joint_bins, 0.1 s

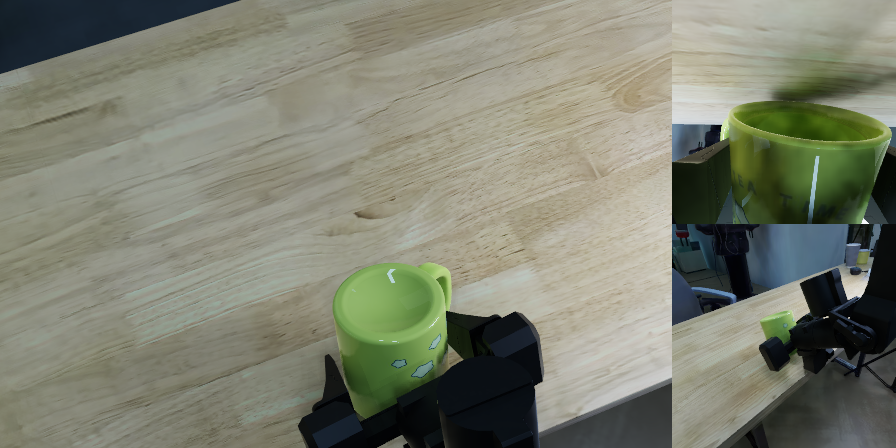R joints -1 133 45 59 -4 177, 477 6 39, 87 6 -49, -7 100 -1, 85. Camera 273 132 721, 41 -17 -89, -38 -92 0

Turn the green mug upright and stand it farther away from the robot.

128 127 124 130 128 128 255
